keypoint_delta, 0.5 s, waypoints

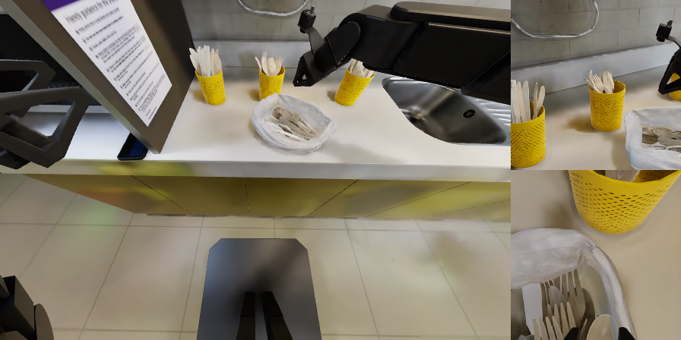R 129 229 440, -37 78 50, 77 -5 63, 17. L -240 97 177, 57 -4 82, 82 0 -57, 99. Base. Camera 363, 1 86 51, 100 -1 0

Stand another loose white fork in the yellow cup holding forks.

R463535499587551405577551403 L500500500
